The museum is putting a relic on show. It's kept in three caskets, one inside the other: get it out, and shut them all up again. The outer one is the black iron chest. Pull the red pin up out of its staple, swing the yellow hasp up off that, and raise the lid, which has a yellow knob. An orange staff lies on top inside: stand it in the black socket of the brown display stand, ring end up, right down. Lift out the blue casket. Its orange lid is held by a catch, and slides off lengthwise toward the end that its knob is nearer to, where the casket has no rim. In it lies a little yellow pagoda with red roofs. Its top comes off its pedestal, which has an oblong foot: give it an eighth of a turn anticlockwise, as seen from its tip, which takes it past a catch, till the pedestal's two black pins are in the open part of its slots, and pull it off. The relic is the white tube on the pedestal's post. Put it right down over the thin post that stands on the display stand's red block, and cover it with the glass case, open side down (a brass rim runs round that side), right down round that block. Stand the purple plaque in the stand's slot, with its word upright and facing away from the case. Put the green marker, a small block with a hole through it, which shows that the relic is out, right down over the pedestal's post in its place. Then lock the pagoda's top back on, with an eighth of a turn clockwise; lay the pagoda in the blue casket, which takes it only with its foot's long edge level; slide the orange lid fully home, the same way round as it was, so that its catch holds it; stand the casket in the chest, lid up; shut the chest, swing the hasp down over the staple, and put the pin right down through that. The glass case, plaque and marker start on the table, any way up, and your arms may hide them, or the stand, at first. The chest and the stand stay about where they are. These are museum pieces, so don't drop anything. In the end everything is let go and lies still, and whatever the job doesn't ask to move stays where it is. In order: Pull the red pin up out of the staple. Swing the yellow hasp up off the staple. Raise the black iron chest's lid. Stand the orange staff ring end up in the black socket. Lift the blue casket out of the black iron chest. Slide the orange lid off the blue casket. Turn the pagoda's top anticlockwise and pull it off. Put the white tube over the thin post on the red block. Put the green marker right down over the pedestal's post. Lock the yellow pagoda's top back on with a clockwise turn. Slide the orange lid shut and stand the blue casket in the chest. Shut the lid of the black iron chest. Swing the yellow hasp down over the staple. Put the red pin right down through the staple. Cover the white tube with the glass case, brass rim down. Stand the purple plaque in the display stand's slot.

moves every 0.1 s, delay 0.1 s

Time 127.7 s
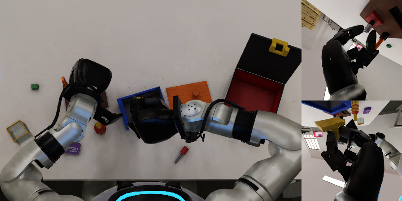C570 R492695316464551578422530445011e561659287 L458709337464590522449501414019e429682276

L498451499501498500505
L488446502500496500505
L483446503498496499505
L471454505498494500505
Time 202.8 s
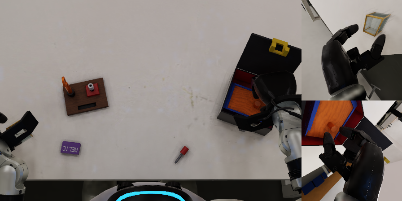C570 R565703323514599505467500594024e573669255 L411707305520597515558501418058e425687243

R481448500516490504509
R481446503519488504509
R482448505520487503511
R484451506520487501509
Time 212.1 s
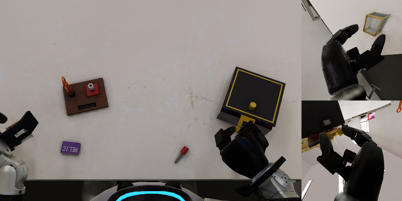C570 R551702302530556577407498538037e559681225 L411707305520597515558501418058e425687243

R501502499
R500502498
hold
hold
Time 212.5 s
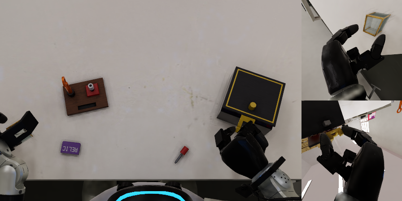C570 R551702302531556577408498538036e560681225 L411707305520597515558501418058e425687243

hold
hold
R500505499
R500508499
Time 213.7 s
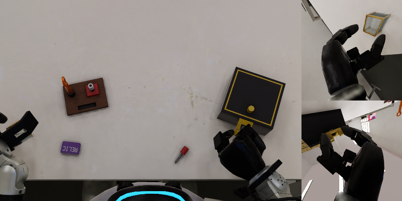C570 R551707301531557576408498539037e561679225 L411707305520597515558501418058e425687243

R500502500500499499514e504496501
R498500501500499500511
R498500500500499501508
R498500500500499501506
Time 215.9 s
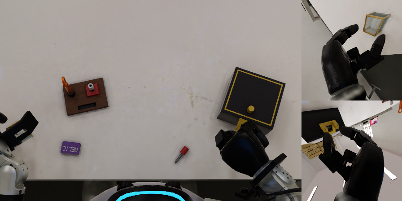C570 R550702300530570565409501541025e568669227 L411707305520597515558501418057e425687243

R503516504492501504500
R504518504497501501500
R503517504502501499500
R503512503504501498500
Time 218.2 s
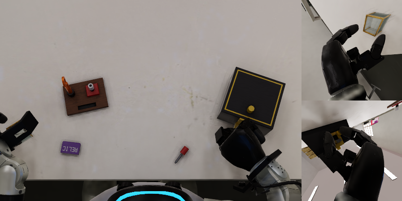C570 R552713305530568567409500541023e567677232 L411707305520597515558501418057e425687243

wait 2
R501500501
R501500502
R501500502
R495494490499500500500
R489487479498500500500
R482482482492501505500e506477491
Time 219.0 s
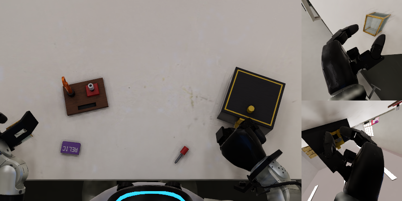C570 R552712303531568566409501542023e567676232 L411707305520597515558501418057e425687243

R479481493488502509500e511479505
R478485499484503513500
R478492497481504514500
R478495496480504514500
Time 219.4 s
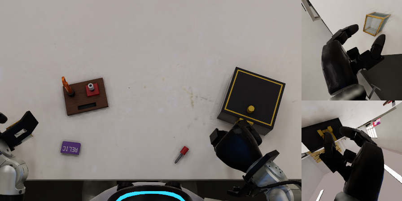C570 R547706301527579555411500545023e570669232 L411707305520597515558501418057e425687243

R478497495480503513500
R477500494479503514500
R478501494479503513500
R478503494479504513504
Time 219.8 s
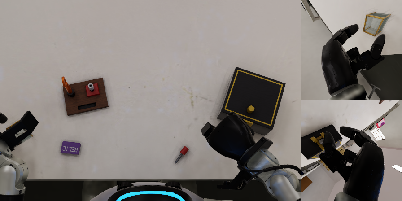C570 R540704301517592536413497549023e572668238 L411707305520597515558501418057e425687243

R479504494479504513500
R479506493478503513500
R481508493478503513500
R481510494478504512500
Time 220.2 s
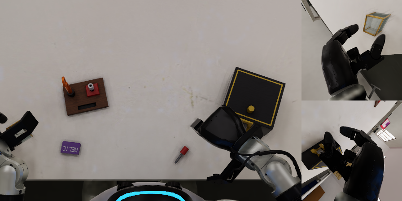C570 R533704300504599515416496554023e573670245 L411707305520597515558501418057e425687243

R481512494478504512500
R482512494479503512500
R484512494481503510500
R488510496486502508500
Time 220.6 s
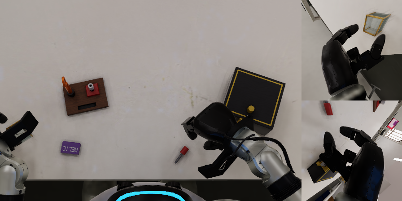C570 R526707300490599492419497559023e572675251 L411707305520597515558501418057e425687243

R490509497489501506500
R493508497491501505500
R493507498492501504500
R493506498493500504500
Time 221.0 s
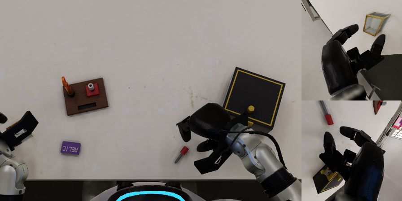C570 R523711299483596480421499561023e570679253 L411707305520597515558501418057e425687243

R493505498494500504500
R493505498494500504500
R495503498496500503500
R497501499
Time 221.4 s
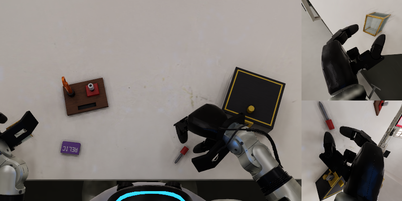C570 R521713299479594473422500562023e569680254 L411707305520597515558501418057e425687243

hold
hold
R498500499
hold
hold
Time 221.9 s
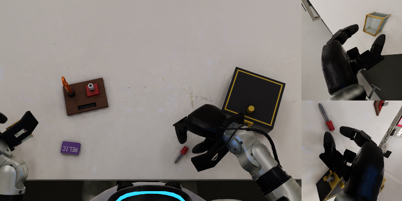C570 R521713298478593472422500563023e568681255 L411707305520597515558501418057e425687243

hold
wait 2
R498504499
R496508498
R496511498
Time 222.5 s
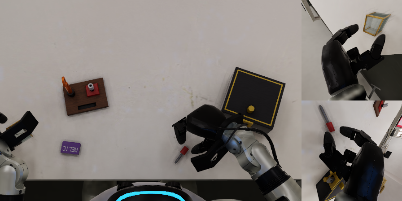C570 R520713298477593471422499562023e568681255 L411707305520597515558501418057e425687243

R497511498500499499500
R498508497
R499508497
R499508498
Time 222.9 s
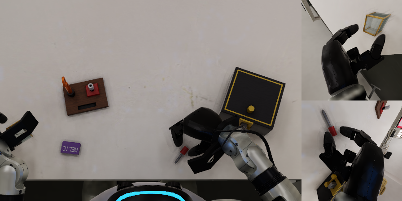C570 R518716297477593471421500561023e567683255 L411707305520597515558501418057e425687243

R499510498
R500508498
R500505498500500499476
R501503498500500499476
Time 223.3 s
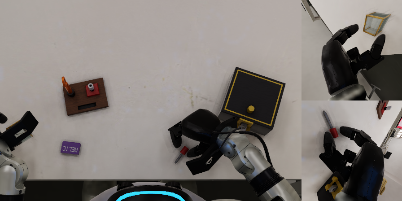C570 R518718297477593471421499561020e566684254 L411707305520597515558501418057e425687243

R501502498500500499487
R501502499500500499493
R501502499500500499493
R501502499500500499493
R501502499
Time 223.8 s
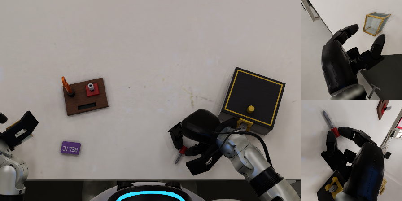C570 R518718297477593471421499561012e566684254 L411707305520597515558501418057e425687243

R501502499
R501502499
R501502499
R501502499
R501502499
R501502499
R501502499
R501491499
R501480498
R504472500504500498493
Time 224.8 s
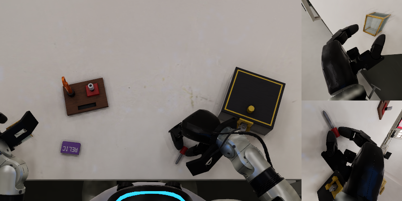C570 R518717297479593471421501561012e567683254 L411707305520597515558501418057e425687243

R506470503509499497493
R511477504514497493493
R514483506517497492493
R517487507519496490493
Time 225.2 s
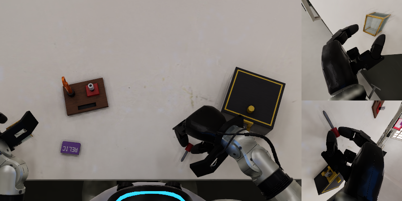C570 R521709297485597480420500560012e570678253 L411707305520597515558501418057e425687243

R518487508520496490493
R518486509520496489493
R517486509520496489493
R518486509521496489493
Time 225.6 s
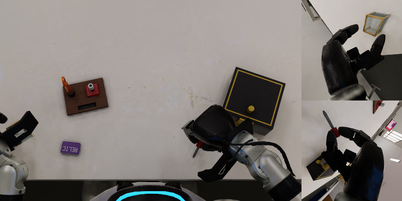C570 R528706299497600501417497556012e572673249 L411707305520597515558501418057e425687243

R518486509521496489493
R518486510521496489493
R518485510521496489493
R519486509521496489493e501488486
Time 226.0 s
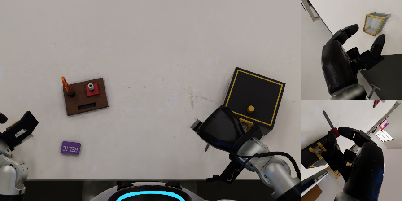C570 R534703301509597523414496551012e573668244 L411707305520597515558501418057e425687243

R519486509521495488493
R519485510521495488493
R519485510521496488493
R520486509521496489493
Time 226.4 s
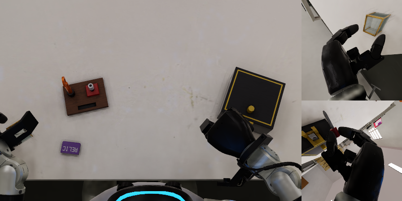C570 R540699303519587546411495545012e573666238 L411707305520597515558501418057e425687243

R521487509520496488493
R522487509520497488493
R522488508519497488493
R515492505513498492493
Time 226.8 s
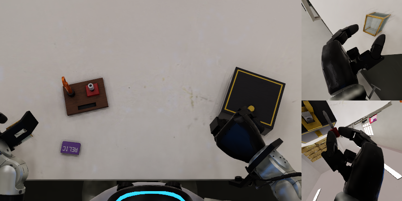C570 R546695305526571566408496540012e571667234 L411707305520597515558501418057e425687243

R514493505511499492493
R513493505511499493493
R515493504511499493493
R511495503508500495493
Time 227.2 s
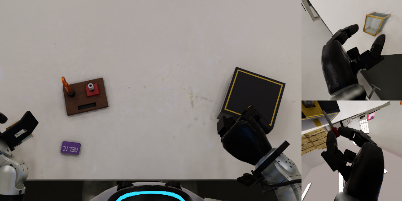C570 R550692307529558576407499536012e570668231 L411707305520597515558501418057e425687243

R508500502505501497493
R506505501503501499493
R505508501
R504508501501501499493
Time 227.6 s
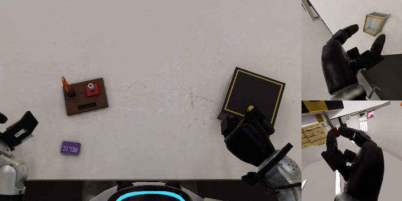C570 R552693307530552580407500536012e569670230 L411707305520597515558501418057e425687243

R504507501502501499493
R503504501
R503502501
hold
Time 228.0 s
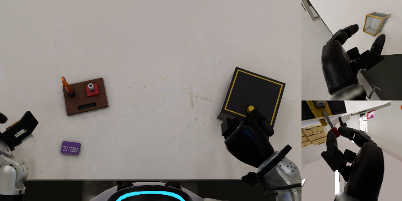C570 R553695308531551580407501536012e568671230 L411707305520597515558501418057e425687243

hold
hold
hold
hold
hold
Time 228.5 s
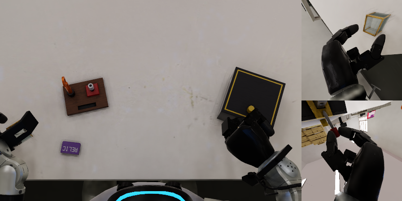C570 R553695308532551580407501536012e568671230 L411707305520597515558501418057e425687243

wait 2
R500500499499500502493
R500500498497500505493
R501500497496500508493
R501500496496499508493
R501503497497500506493
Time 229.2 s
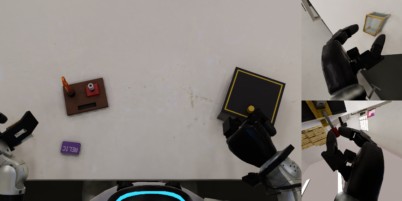C570 R553695307529554579407496536012e569671230 L411707305520597515558501418057e425687243

R500506499498500503493
R500506499
R499505499
R500505499
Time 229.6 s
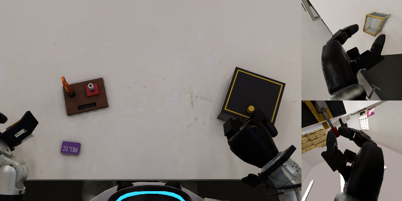C570 R554696307527556578407493537012e569671230 L411707305520597515558501418057e425687243

R500505500
R500505500
R500507500
R500509499
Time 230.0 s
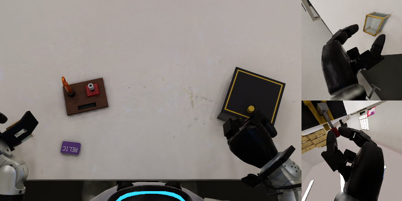C570 R554697307526556579407493537012e568672230 L411707305520597515558501418057e425687243

R499509498
R499511498
R499513497
R500512497
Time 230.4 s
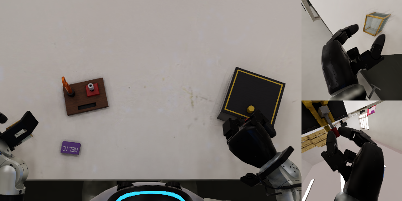C570 R554699308526555579407492537012e568673230 L411707305520597515558501418057e425687243

R500512497
R500513497
R500512497
R500511497e502497502
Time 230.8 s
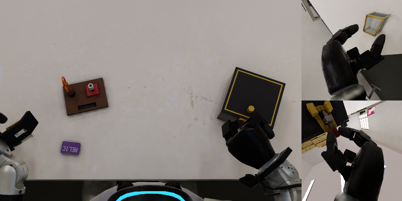C570 R554702308526555579407492537012e567674231 L411707305520597515558501418057e425687243

R500511498e503497502
R500511498
R500508498
R500505498
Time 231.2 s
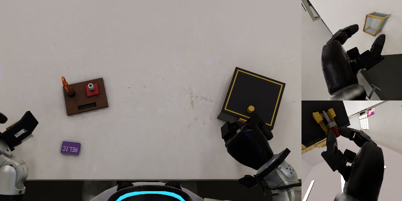C570 R554704307526556579407492537012e568674231 L411707305520597515558501418057e425687243

R500503498
R500503498
R500503498
R500503498
R499503498
R500502498
R500502499499500500523 L502505501
R500501499499500500523 L503509501
R500501499500500500516 L503512502
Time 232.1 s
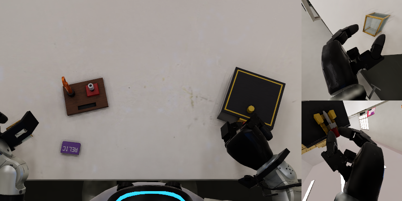C570 R554705307526557578407493537015e568674231 L411708306521597515558501418057e425687243

R499498501502500500511 L503512502
R497489497502499500508 L502510502
R496485492501499500507e503483493 L501507502
R496484493502500500506 L499504502
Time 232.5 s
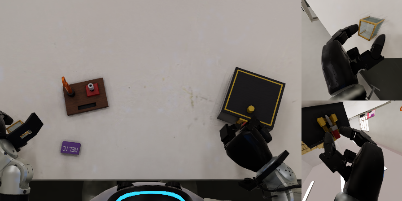C570 R553705305527558577407495536023e568673230 L413712306522596515558500418057e427689242

R496484496503500501505 L499502502
R496485496503501502505 L499502502
R497487495501500501505 L500502502
R497488496502500501505
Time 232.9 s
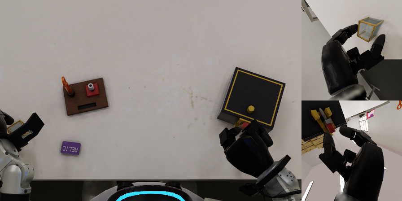C570 R552701302527557578407495536023e568669228 L413713306522596515558500418057e427689243

R498489497502500501505 L500501501
R497490496
R497490496 L499501501
R498491497
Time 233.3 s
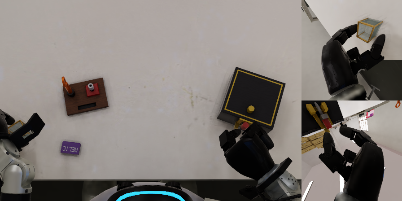C570 R552699301527557578407494536024e568666226 L413714306522596515558500418057e427690243

R499493499 L499501501500500501490
R499496500
R499497500 L500500501500500501460
R500498500 L500500501500500501460
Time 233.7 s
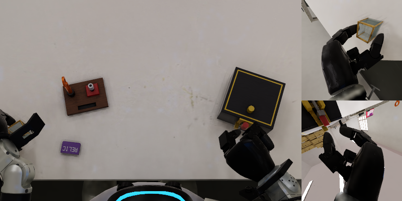C570 R551697300526556578407494535024e567665225 L413714306521597515558500418046e428690243

L500500500501500500462
L500500500501500500465
L500500500500500500465
L500500500500500500465
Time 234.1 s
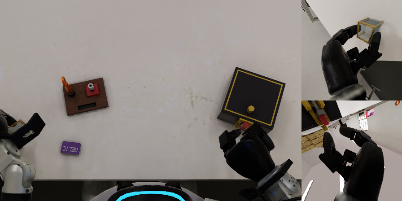C570 R551697300526556578407494536024e567665225 L413714307521597516557501418039e428690243

hold
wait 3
R487495505495497506507 L500488500
R473491510491495511507 L500477499
R464489512487493515510 L507472501504503502490
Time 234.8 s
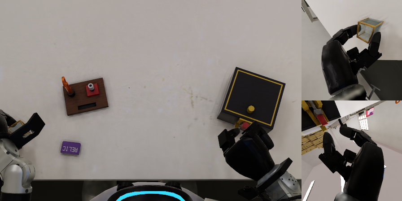C570 R549696301523559577407491535025e568665226 L413712306521597514557500418039e427689243

R462488512487493517509 L514472503508506504490
R462490511485493518511 L523480504511510506490
R463491511485493518510 L527485504514512508490
R464492510484493517512 L530489505516513509490
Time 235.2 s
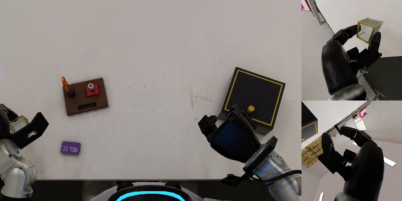C570 R536690307504571570407477528030e573664238 L418705307518596521551509414039e427688242

R465492510484494517510 L532489505516514510490
R466493510484494517512 L532489506516515510490
R466495510483494517510 L533490505516515510490
R466496511483494516512 L533490505515515509490
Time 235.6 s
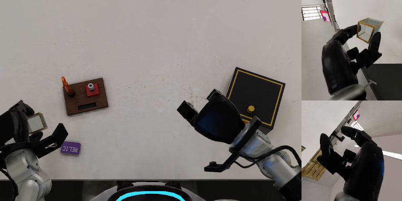C570 R522684311481579559411461523037e574665251 L428702309512592536535530411039e431691237

R466496511483493515511 L534490505516515509490
R467495511484493514512 L534490505516515509490e512506492
R467493512485493514510 L535491504515515508490
R467492514486493514509 L535490504515515508490
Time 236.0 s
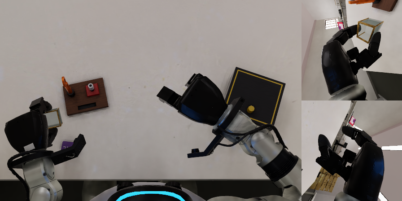C570 R508680315459581541419447524043e570673264 L438699311509586550516549414039e434692234

R467490515487493514507 L536491504515516509490
R480494511491496508506 L536492504516516508490
R493498506496499503506 L535493503515515508490
R500499503500500499505 L535493503514515507490
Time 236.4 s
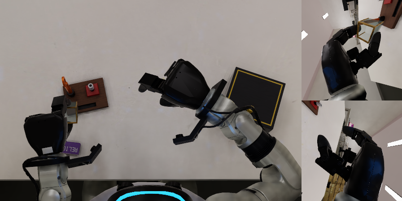C570 R498678318444579526426439527046e564678274 L449696313510576564495564424039e436693233

R500497502502500499505 L535492503515515507490
R500497502502500499505 L535493503515515507490e507507506
R500496502502500499505 L535494502515515507490e508507507
R500497502502500499505 L536493502514515508490
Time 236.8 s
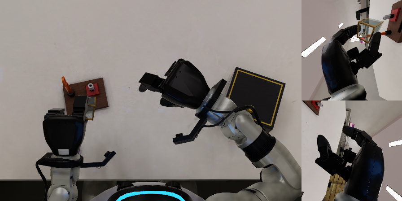C570 R498678318445579526426439527047e564678274 L460693315514565575476575439039e437695235

R500498502501500500505 L536493502514515508490
R500499501501500500505 L536493502514515507490
R500500501501500500505 L535494502514515507490
R500499500501500500505 L535494502514515507490
